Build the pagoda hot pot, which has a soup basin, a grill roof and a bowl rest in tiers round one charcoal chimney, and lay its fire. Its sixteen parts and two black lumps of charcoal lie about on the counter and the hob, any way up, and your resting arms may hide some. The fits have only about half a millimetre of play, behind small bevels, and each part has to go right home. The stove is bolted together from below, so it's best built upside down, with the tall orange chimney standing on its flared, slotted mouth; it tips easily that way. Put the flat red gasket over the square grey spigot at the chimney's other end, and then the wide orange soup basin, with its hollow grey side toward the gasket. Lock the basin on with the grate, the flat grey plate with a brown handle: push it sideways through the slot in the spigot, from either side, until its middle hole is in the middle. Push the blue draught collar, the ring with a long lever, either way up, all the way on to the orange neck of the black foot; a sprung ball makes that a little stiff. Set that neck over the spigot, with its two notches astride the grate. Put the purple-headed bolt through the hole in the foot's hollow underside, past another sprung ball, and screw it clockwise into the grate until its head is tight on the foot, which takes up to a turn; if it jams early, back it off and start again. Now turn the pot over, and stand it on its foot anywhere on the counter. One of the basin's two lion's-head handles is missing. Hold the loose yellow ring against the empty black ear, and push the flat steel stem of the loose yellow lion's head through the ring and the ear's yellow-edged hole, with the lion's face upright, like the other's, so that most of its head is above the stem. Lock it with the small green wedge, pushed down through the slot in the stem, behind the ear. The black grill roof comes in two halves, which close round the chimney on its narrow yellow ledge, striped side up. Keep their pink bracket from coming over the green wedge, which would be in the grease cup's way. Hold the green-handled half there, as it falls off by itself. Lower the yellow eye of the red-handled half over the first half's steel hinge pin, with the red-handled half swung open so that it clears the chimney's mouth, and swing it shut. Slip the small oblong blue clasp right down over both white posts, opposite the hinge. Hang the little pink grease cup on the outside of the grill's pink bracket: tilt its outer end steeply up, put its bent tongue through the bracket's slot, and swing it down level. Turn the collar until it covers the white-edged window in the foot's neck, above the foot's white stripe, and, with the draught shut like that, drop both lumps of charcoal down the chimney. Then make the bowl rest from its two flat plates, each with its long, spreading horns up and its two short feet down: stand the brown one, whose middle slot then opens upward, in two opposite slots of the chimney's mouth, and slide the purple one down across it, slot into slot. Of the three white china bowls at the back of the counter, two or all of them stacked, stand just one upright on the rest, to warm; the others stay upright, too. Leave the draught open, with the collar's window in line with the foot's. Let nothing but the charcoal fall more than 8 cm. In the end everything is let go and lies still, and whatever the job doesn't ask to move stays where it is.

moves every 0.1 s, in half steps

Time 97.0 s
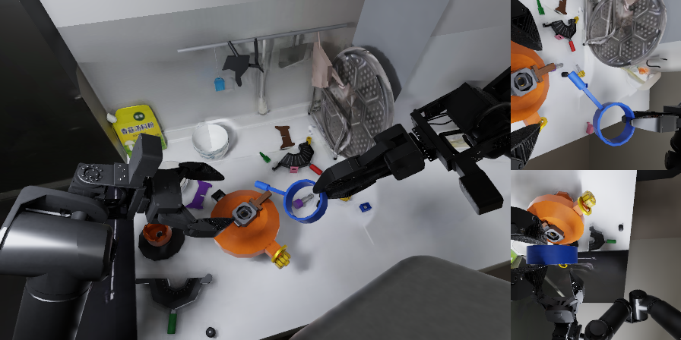C556 R527614312419556482446417488026e640601281 L492630318584549522525500403093e421634233

R444536520498492518490e447570533
R447536523498496510490
R448538527
R449538523
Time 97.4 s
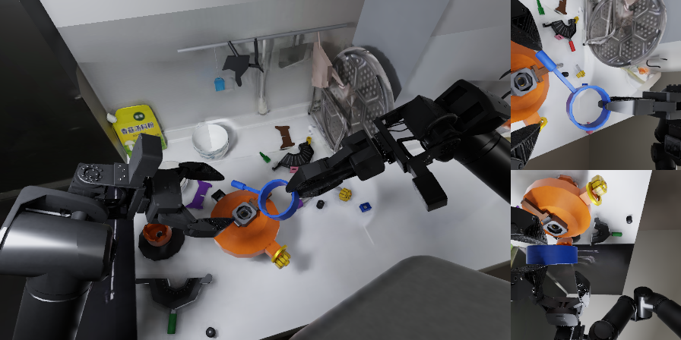C556 R516622317416551480451414487026e630612287 L492630318584549522525500403093e421634233

R466526515
R470518507
R470518507
R470516507
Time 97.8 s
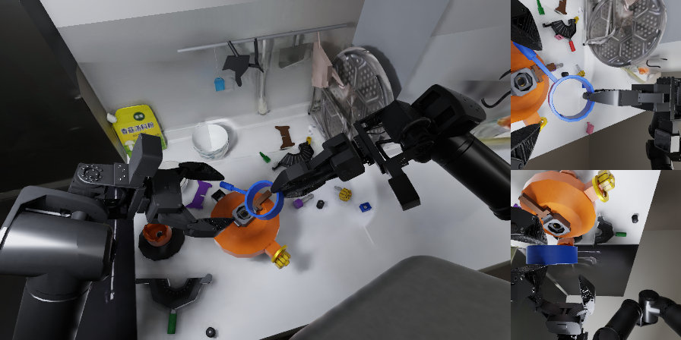C556 R510626319416551480451414487026e624615290 L492630318584549522525500403093e421634233

R476514507
R478510505
R483510504
R487508503
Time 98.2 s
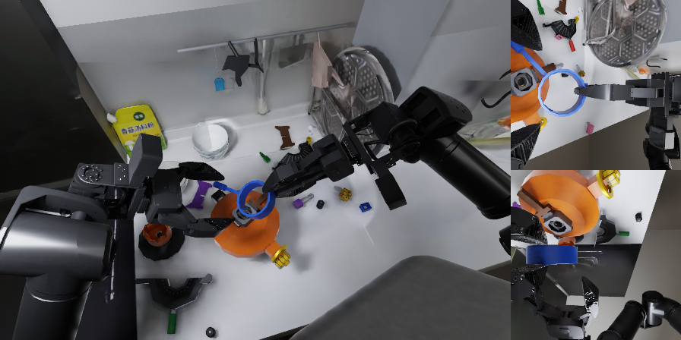C556 R506628321416551480451414487026e621617291 L492630318584549522525500403093e421634233

R487508501
R487506501
R487506503
R489506504
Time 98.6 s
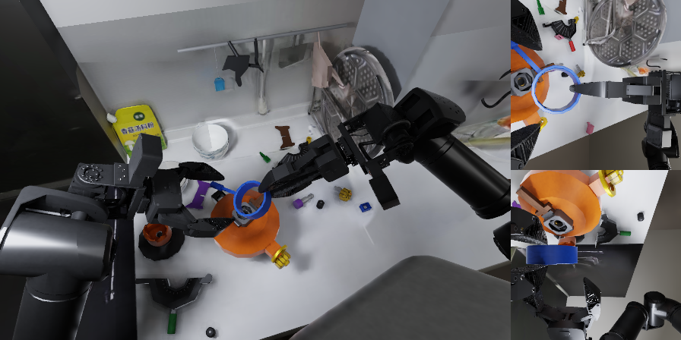C556 R504629321416551480451414487026e619617292 L492630318584549522525500403093e421634233

R492504500
R496502499
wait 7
L508504502
L516508502500502502500
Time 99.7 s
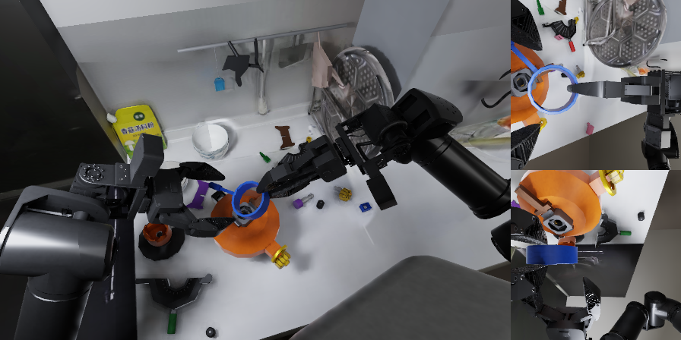C556 R504630321416551480451414487026e618618292 L493631318584550522525500403093e422634234

L520508501
L518506502
L514506501
L512506501
